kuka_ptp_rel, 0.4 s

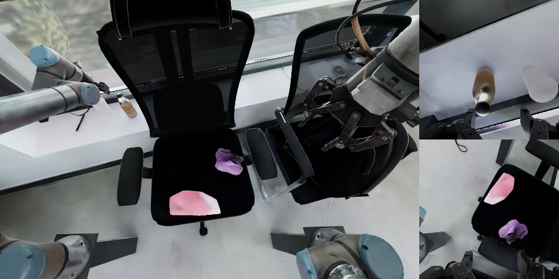R joints 102 -112 87 -66 -79 69, 258 -259 643, -2 17 -98, 83 56 8, 61. L joints 80 -62 95 -144 -88 -4, 732 516 289, 37 -3 -93, 8 100 0, 62. Camera 88 -30 950, 47 -2 -88, -3 -100 0

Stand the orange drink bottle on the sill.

L: PTP_REL {A1 0.96, A2 -9.26, A3 5.16, A4 3.26, A5 1.55, A6 -3.58}
L: GRIP(61.6)
